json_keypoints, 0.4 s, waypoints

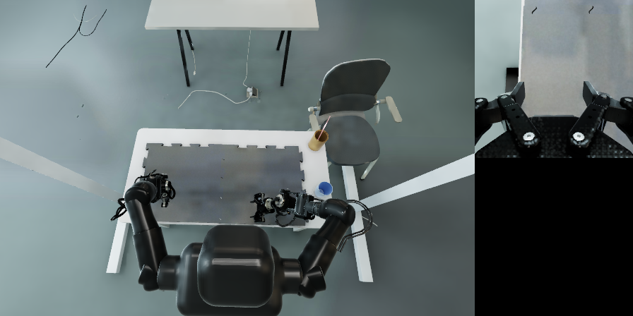R 270 -84 101, 0 50 -87, 100 0 0, 75. L 328 382 63, 0 17 -99, 100 2 0, 37. Camera 72 -31 1303, 38 3 -93, 3 -100 -1
{"right": {"points": [270.2, -143.5, 204.7, 222.0, -83.9, 100.7, 317.2, -83.6, 100.4]}, "left": {"points": [328.0, 361.9, 181.1, 356.4, 382.3, 62.9, 299.7, 381.3, 62.7]}}

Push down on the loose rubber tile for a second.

{"right": {"points": [274.3, -178.3, 210.8, 226.1, -118.7, 106.6, 322.4, -118.5, 106.7]}, "left": {"points": [333.1, 313.3, 181.8, 356.3, 330.3, 63.1, 310.1, 329.8, 62.9]}}
